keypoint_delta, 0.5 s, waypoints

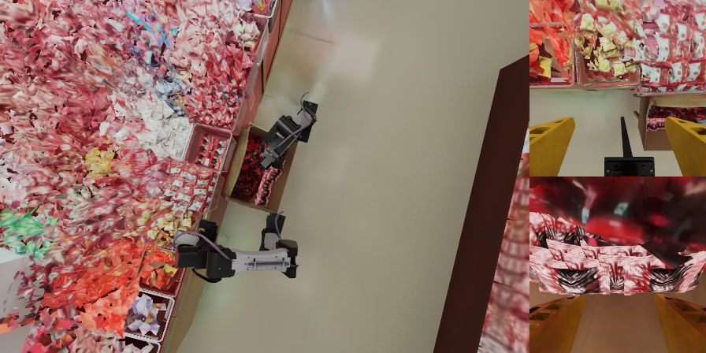R 99 1341 195, 24 97 -6, 30 -1 95, 74. L -243 875 -164, -46 87 15, 29 -1 96, 94. Camera 1182, 0 100 7, 100 0 0

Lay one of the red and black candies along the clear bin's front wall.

R493481473464506524453509494 L500500500
